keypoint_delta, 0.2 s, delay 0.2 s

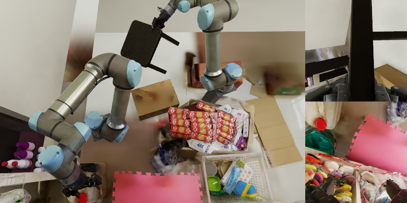R -276 914 -102, 19 88 -44, 94 -3 35, 87. L 2 1222 1012, -64 54 -54, 52 83 21, 33. Camera 1337, 0 94 33, 100 0 0

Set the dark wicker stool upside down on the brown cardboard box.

L476457459515520530540582544
